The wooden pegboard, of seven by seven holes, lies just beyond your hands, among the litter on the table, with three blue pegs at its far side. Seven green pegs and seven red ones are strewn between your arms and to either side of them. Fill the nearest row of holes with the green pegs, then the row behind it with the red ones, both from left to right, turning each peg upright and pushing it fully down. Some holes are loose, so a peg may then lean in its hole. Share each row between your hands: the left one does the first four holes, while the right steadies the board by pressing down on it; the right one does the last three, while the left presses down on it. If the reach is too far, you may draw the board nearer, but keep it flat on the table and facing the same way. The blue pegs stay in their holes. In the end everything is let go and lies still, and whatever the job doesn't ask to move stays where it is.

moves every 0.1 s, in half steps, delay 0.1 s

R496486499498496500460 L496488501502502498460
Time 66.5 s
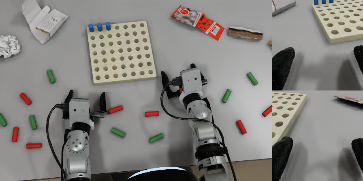C571 R534739352473531591596501528078e552711266 L470737334507526596600503492078e473712246

R494474499496492497460 L491476503507504497460
R478466499495486495460 L476470511511508492465
R464470499493482495460 L461474516514510488484
R454478497489476494467 L448482521515512482494
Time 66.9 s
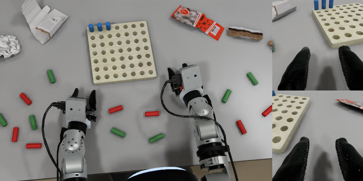C571 R532735352469533589594500533025e553711267 L467734335511522597599501488034e470712247

R454482499489472492484 L442490520516512476500
R462488498487466492500 L439496519499496478500
R464492497485460492500 L437500517482480483500
R471494494485458490500 L445500514469470489500
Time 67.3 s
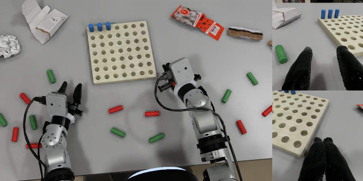C571 R524732352455540580587498550000e554709271 L459733339517517597598491484031e465710253

R475502492483456489500 L449494515466466495500
R481502493485460492500 L458494512466466499500
R484500496487464494500 L462496509465466501500
R490500497492480499500 L475498504478478501500
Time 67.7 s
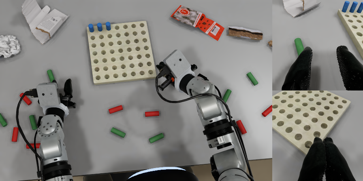C571 R520732351440550562571498571000e558705279 L451733341500535594599488505031e464709256

R494498501496484499500 L480500501476478500500
R493494503498484500500 L477498503475474502500
R497492506498488500500 L483494504480478501500
R501496506498490500500 L482498499479480503500
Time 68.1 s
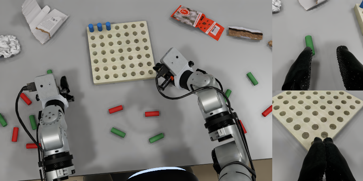C571 R518732350433553553562499579000e559702282 L448733342487549586598491520031e465708261

R501496506498492500500 L480498499479478505500
R503494509 L481496503479478505500
R503494507 L482500501481480505500
R505492507 L486506500483484504500
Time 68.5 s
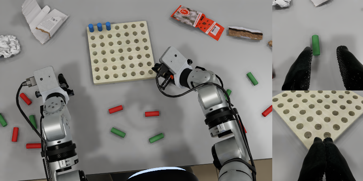C571 R517733350431554548558501582000e558700284 L446732342476557578595496532031e467707266

R505490509 L492508501488488502500
R505490509 L494504501492492501500
R505490509 L496500501
R505492507 L498496502
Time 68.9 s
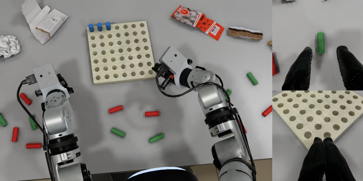C571 R517733350431554548558500582000e558700284 L444733342471563572592499538031e469705269

R505494505 L499494504
R503496505 L499494504
L499496504
hold
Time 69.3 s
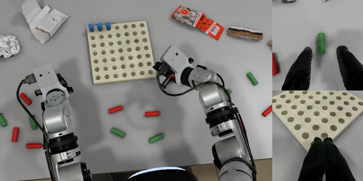C571 R518732351431554549558500581000e559700285 L444733342470563572592499539031e469705270

hold
hold
hold
R496510501 L497510506502502500500
R489518504 L495524509
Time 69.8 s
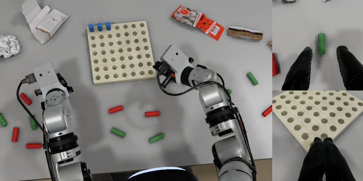C571 R518732351431553549558500581000e558700285 L444733342470563572592499539031e469705270

R485524508 L492534513502504502500
R485526508 L490536515
R489528506 L492532513
R491528503 L495528507
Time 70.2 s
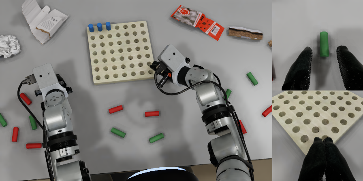C571 R515735353430552549558501581000e556699286 L442739344470562572592500538031e468704271

R492526501 L497520504
R494522499 L498512502
R496520497 L498506502500502500470
R499518494 L498504502500502500470
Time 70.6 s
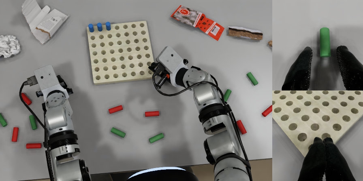C571 R515738353431553549559501581000e554699287 L442742345470562572592500538024e468704271

R499514494 L498504500500502500483
R499514494 L498504498500502500489
R499516492 L498502498500500500489
R499518490 L498500498498500502489
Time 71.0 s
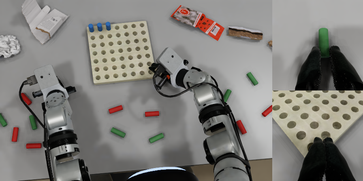C571 R515739353430552550558500581000e554699287 L442742345471562573593499538012e467704271

R499518490 L498488498
R499518490 L500474498
R499518490 L500474500
R499518490 L500474500
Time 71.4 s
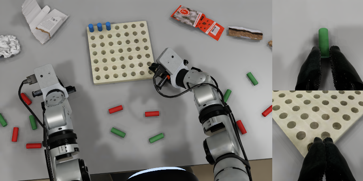C571 R515739353430551550558500581000e554699287 L442740345471563572593500537012e467704271

R499518490 L498476500
R501516490 L498474502
R501516490 L500476502
R501516490 L500476502
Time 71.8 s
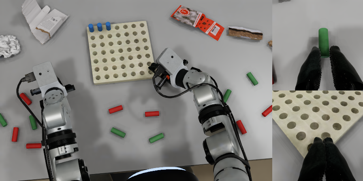C571 R515739353430551550558499581000e553699287 L442737345471563572593501537012e467704271

R501516490 L500476502
R503516492 L500476502
R503516492 L500480502
R501516490 L500486502
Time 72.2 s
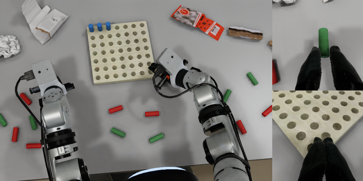C571 R515739353430551550558499581000e553699287 L442734345471563572593501537012e467703272

R501516490 L499490504
R501516490 L499492504
R501514492 L499492504
R501514492 L500496502
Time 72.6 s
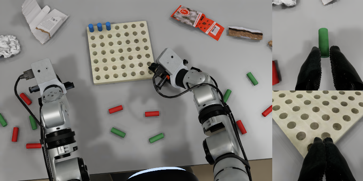C571 R515739353430551550558499582000e553699287 L442733345471563572593501537012e467703272

R501514490
R501516490
R501514492
R501516490 L498498500487528532490
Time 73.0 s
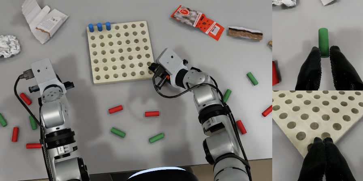C571 R515739353430551550558499581000e553699287 L442733345471563572593500537012e466703272

R503516490 L500498500474558567490
R503516490 L502504498462580593490
R503516490 L513512496455584598490
R503518490 L511514496455584598490
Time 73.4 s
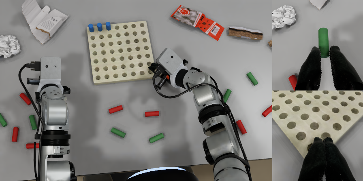C571 R515739353430551550558499582000e553699287 L441731346471562573592539503012e459700271

R503518490 L509512497457584599490
R503518490 L505512497457584599490
R503518490 L503512496457582599490
R503518490 L501510496459582601490
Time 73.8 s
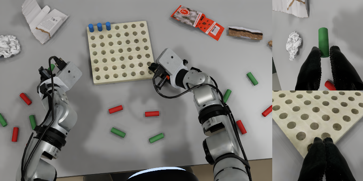C571 R515739354430550551558498582000e553699287 L443731346472563572544576452012e450693272

R503518490 L497512493459582601490
R503518490494500497500 L505504495462562577490
R503518490494500497500 L517498496466544554490
R503518490494500497500 L538488500470530536490
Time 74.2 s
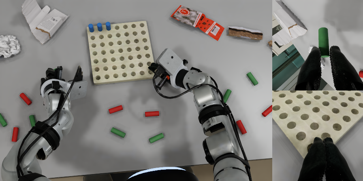C571 R515739354430550551558498582000e553699287 L445732346472565571478567429012e447685275

R503518490494502497500 L546482503471526530490
R505518491492502497500 L554480504474526528490
R504518488492502497500 L558480505474528528490
R504518488492500497500 L558478503474528528490
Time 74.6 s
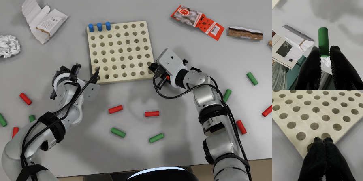C571 R515739354430550551558498582000e553699287 L455729346472572564454548425012e449680280

R503518490494500497500 L558476505474528526490
R503518490494500497500 L554476504474528524490
R505518491494500497500 L550476503474530524490
R506518489492502497500 L540478502474528524490
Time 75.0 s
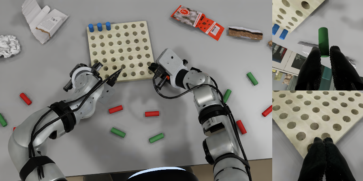C571 R515739354430550551558498582000e553699287 L467726346473578557433527431012e453674285

R505518491492502497500 L534482501474528522490
R503518490492502497500 L528486502474528522490
R506520489492500497500 L522486503475528521490
R504518488492500497500 L512490504482516513490
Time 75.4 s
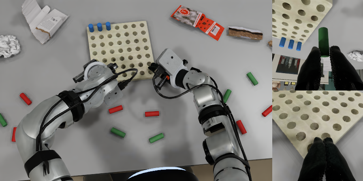C571 R515739354430550551558498582000e553699287 L475723345473582550417507444012e458670289

R504518488492500497500 L506494503487510508490
R505518491494500497500 L507498505491510507490
R505518491494500497500 L505502507495506505490
R505518491494500497500 L501506508
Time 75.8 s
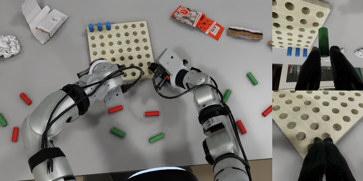C571 R515739354430550551558498582000e553699287 L477724344472585544412495453012e461668291

R505518491492502497500 L496502512
R505518491492502497500 L494504511
R506518489492502497500 L495504509
R504518488492500497500 L495504509
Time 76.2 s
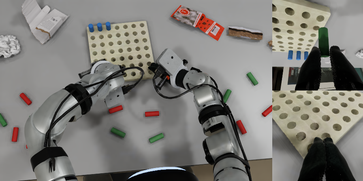C571 R515739354430550551558498582000e553699287 L478726344472586543411494454012e462669291

R504518488492500497500 L494502511504496499490
R506518489492500497500 L494498511504496499490
R505518491494500497500 L494496511504496499490
R505518491494500497500 L497494510504496499490
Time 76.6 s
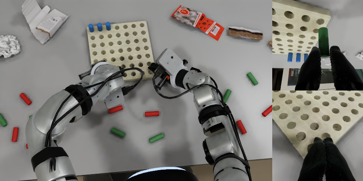C571 R515739354430550551558498582000e553699287 L478727344472586543411494454012e462669291

R505518491492500497500 L495494509504496499490
R506518489492502497500 L495494509504496501490
R506520489492502497500 L495492509504496501490
R503518490494502497500 L495494509
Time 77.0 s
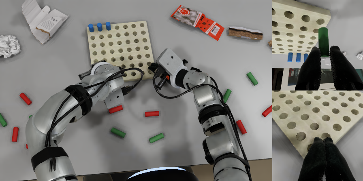C571 R515739354430550551558498582000e553699287 L477727345472585544411494454012e462670291

R506518489492500497500 L499496506
R504518488492500497500 L499498504
R504520488492500497500
R505518491492500497500
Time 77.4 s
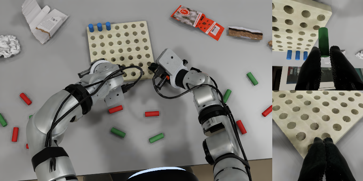C571 R515739354430550551558498582000e553699287 L477726346471585544412495453012e463670291

R506518489492500497500
R506518489494500497500
R505518491494502497500
R505518491494500497500 L500506498
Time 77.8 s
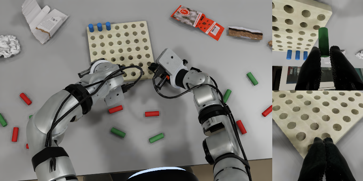C571 R515739354430550551558498582000e553699287 L477726346471585544412495453012e463670291

R506518489494500497500 L498512498
R506520489492500497500 L499516496
R505518491492502497500 L498516498
R506518489492502497500 L498516498
R505518491492502497500 L498516500
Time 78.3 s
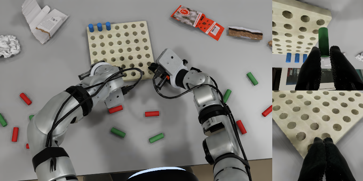C571 R515739354430550551558498582000e553699287 L477729345472585544412495453012e463671291

R506518489494500497500 L496512499
R506520489494500497500 L498512502
R506518489494500497500 L498514500
R506518489492500497500 L496514499
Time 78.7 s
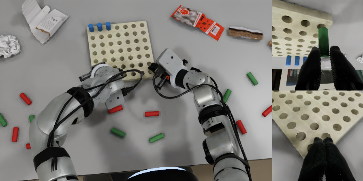C571 R515739354430550551558498582000e553699287 L477731345472585544412495453012e463672291

R506518489492500497500 L496512499
R506518489492500497500 L498510502
R505518491492500497500 L498510502
R505518491492500497500 L496508501
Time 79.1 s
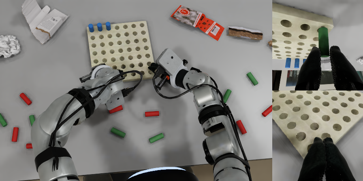C571 R515739354430550551558498582000e553699287 L477733345472585544412495453012e464674291

R506520489492502497500 L496506501
R506518489494502497500 L498506502
R505518491494502497500 L498508502
R506518489492500497500 L498512500508500501490
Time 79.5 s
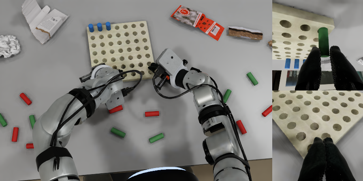C571 R515739354430550551558498582000e553699287 L477733346472585545412496452012e464674291

R506518489492500497500 L499514496514500504490
R506520489492500497500 L499516494519500505490
R505518491492500497500 L501512496523502507490
R505518491492500497500 L500506498518502505490
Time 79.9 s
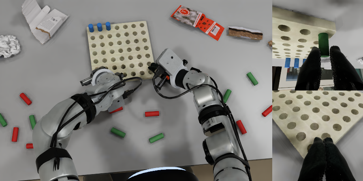C571 R515739354430550551558498582000e553699287 L477736346470581551412498452012e464677290

R506518489492500497500 L500502498510500503490
R505518491494502497500 L501502496
R505518491494502497500 L498504498
R505518491494502497500 L500504498
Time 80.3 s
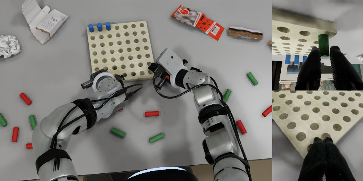C571 R515739354430550551558498582000e553699287 L477736346469577556412500452012e463678289

R506518489492500497500 L500504498
R506518489492500497500 L501504496
R506518489492500497500 L501502496
R505518491494502497500
R506518489494502497500
R505518491494502497500 L500500498498502500514
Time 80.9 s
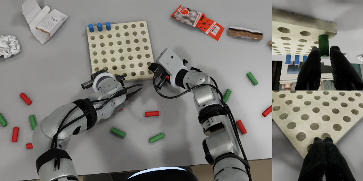C571 R515739354430550551558498582000e553699287 L477736346469576556412500452012e463679289

R506518489492500497500 L500498500498502500506
R506518489492500497500 L500490500
R506518489492500497500 L499478504
R505518491492500497500 L499464504
